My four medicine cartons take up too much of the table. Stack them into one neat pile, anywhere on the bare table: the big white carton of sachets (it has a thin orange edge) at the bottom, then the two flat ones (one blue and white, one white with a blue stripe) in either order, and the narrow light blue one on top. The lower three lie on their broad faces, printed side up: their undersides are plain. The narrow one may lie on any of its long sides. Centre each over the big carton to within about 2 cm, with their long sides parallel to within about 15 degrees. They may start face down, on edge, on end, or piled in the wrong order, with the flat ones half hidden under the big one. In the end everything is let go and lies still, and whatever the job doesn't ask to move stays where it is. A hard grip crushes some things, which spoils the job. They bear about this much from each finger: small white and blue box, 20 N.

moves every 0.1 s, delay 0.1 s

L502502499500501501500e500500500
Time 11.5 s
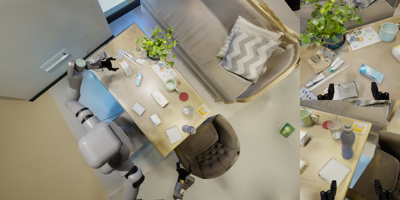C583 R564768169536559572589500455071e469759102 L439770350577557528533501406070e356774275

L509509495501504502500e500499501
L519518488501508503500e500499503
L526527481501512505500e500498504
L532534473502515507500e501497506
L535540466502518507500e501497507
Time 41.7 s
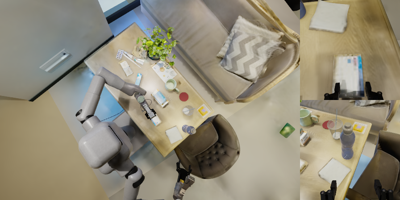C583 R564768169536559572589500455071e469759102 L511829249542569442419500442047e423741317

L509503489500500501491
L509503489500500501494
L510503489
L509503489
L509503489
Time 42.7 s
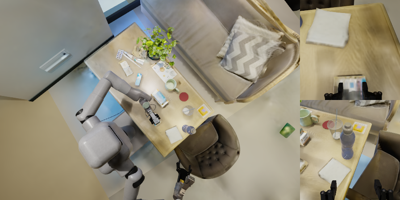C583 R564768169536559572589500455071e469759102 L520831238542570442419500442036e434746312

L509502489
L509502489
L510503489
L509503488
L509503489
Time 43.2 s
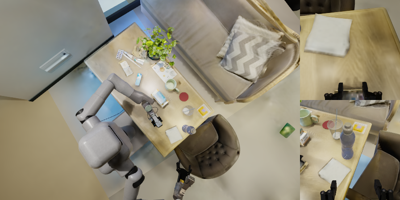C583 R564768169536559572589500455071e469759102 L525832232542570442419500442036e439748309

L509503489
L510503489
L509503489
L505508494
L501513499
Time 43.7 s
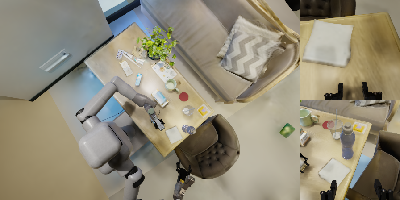C583 R564768169536559572589500455071e469759102 L530833227542570442419500442036e444750305

L499516501
L499512501
L496508504
L494507509
L492506513500498500500
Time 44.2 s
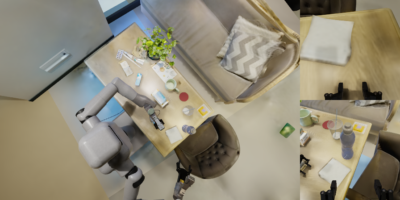C583 R564768169536559572589500455071e469759102 L529838228542569442419500442036e444752304

L492503514500495500500
L492502514500494501500
L492502514499494501500
L493501515499494501500
L492501515500494501500
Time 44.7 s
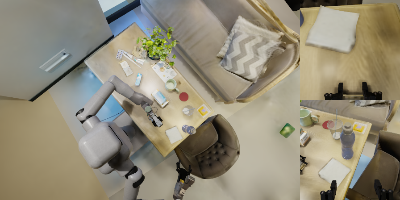C583 R564768169536559572589500455071e469759102 L526839234547569445424500435036e438752307

L493501515500495500500
L494502511500496501500
L494502511500495501500
L492501512500494500500
L490502514500494501500
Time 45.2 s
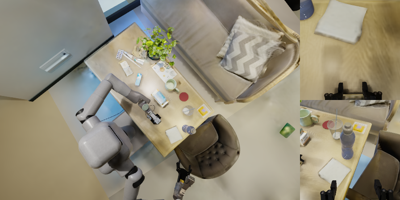C583 R564768169536559572589500455071e469759102 L523839240551569450429501429036e432752310

L490502514500494501500
L491502514500494501500
L490502514499494501500
L491502513500494500500
L490502513500494501500
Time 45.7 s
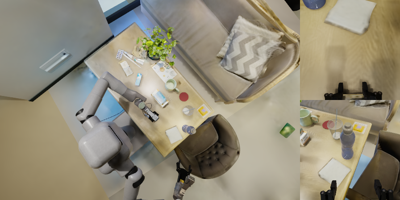C583 R564768169536559572589500455071e469759102 L519839246556569455437501422036e425752313

L489502512500494501500
L489502513500494501500
L488502512499494501500
L489502513500494501500
L489502512500494501500
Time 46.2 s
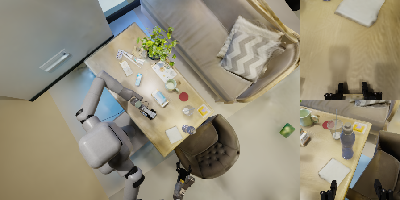C583 R564768169536559572589500455071e469759102 L514839252560569461445500416036e418752315

L489502511500494500500
L488502511500494500500
L487502511499494501500
L486503511499494501500
L486503511500494501500
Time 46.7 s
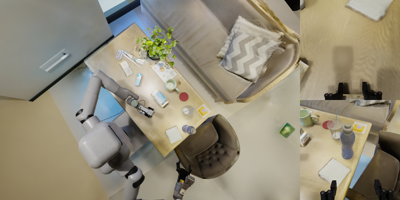C583 R564768169536559572589500455071e469759102 L510839257565569467454500411036e411751317

L486503510500494501500
L486503510500494501500
L486503509500494501500
L486503509499494501500
L485503509499494501500
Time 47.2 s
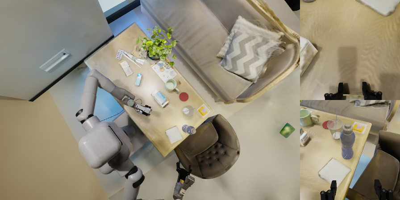C583 R564768169536559572589500455071e469759102 L504839262568569474464501407036e404751317

L484503509500494501500
L484503508500494502500
L484503508500494502500
L485503509500494501500
L485503508499495501500
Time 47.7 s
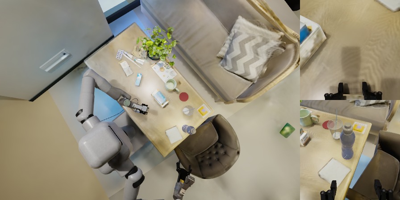C583 R564768169536559572589500455071e469759102 L498839266570569482474501403036e397750317

L484503507499495501500
L484503507500494501500
L483503506500494501500
L483503506500494501500
L483503507500494501500
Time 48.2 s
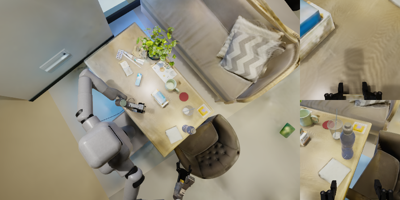C583 R564768169536559572589500455071e469759102 L491839269572569488484500401036e391749317

L483503506500494501500
L484503506500494501500
L484503505499495501500
L483503505499495501500
L482503505500494501500
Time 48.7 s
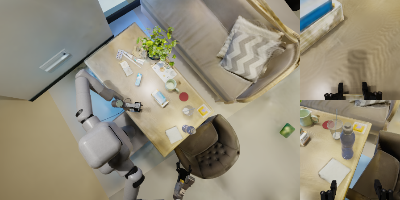C583 R564768169536559572589500455071e469759102 L484839273573569496494500400036e385748315

L482503504500494501500
L482503503500494501500
L482503504500494501500
L483503503499494502500
L483503503499494502500
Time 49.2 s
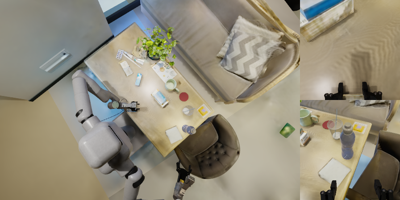C583 R564768169536559572589500455071e469759102 L476839275572569504505500400036e380747314

L483502503500494501500
L482503502500494501500
L483503501499495501500
L484503501499495501500
L486503502500495501500
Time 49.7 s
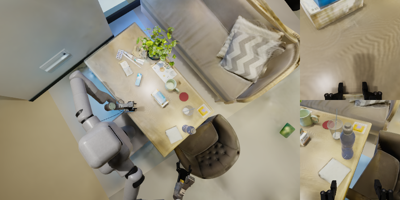C583 R564768169536559572589500455071e469759102 L470839276572569511515500401036e377747313

L487503501500496501500
L488502501500497501500
L491502501
L493502500
L495502500
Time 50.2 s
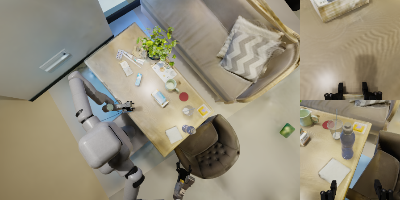C583 R564768169536559572589500455071e469759102 L466839276571569514519500402036e375746312

L502490501
L509478502
L509481503
L504493503
L499500503
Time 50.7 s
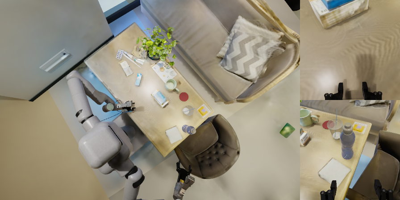C583 R564768169536559572589500455071e469759102 L468833276571569514519500402036e374744312

L499500502
hold
hold
hold
L495498499493496498512
L491495496486492496512
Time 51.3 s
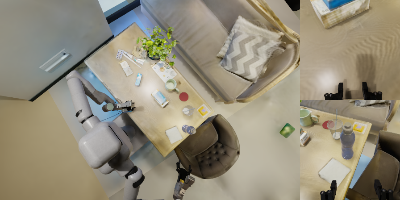C583 R564768169536559572589500455071e469759102 L468833276571569513521498402038e373743312

L487496496484491496508
L485498495484492496500
L484499496485491496500
L484500497485490497500
L484501495485491497500
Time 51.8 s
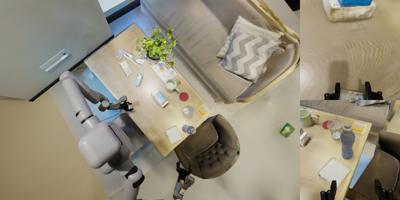C583 R564768169536559572589500455071e469759102 L462830273577564505535465413047e365738309

L484500496486491496500
L483501496486490496500
L483501495486490496500
L488502496492494498500
L488503496492494498500
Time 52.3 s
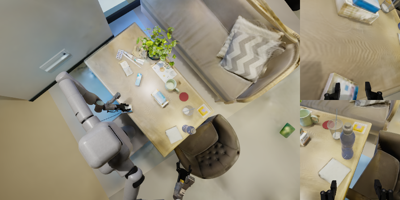C583 R564768169536559572589500455071e469759102 L456829271582558504543444429047e362736307

L487500495488491496500
L488502496492494498500
L488502495492495498500
L487500495489492497500
L488502495492494498500
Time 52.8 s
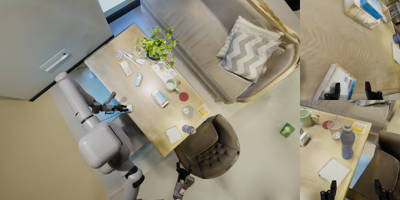C583 R564768169536559572589500455071e469759102 L451828269585552506547428448047e362736307

L488501494492493498500
L487500494490490497500
L488502493492493498500
L488502492492494498500
L486500493490491496500
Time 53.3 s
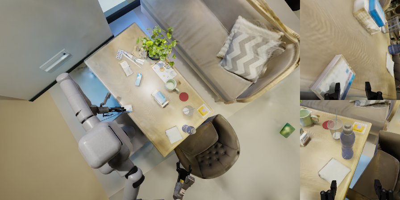C583 R564768169536559572589500455071e469759102 L446827268587548510548420464047e362739307

L487501493492493498500
L488502493493493498500
L487500494492490497500
L488501492493492498500
L488500492493492498500
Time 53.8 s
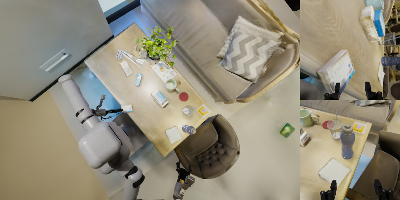C583 R564768169536559572589500455071e469759102 L440827265588544518547413484047e362744305

L488500494493491497500e490510489
L488501493493491498500e488509488
L490502495496494500500
L488495493495492499500
L484489494492487497500
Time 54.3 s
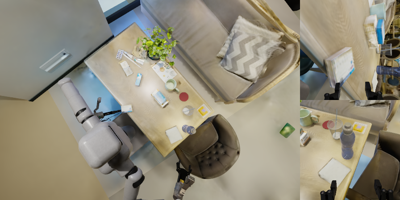C583 R564768169536559572589500455071e469759102 L436826263586542527544410500047e358748301

L481487489491485498500
L477488490491483499500
L483493492494489500500
L491500496497496502500
hold
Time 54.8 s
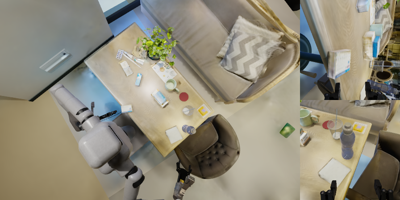C583 R564768169536559572589500455071e469759102 L429821260581543540538410519047e348747290

hold
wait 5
L502505500501501498500
L503511501502501496500
L505514502503500495500
L506513502503500494500e492511482
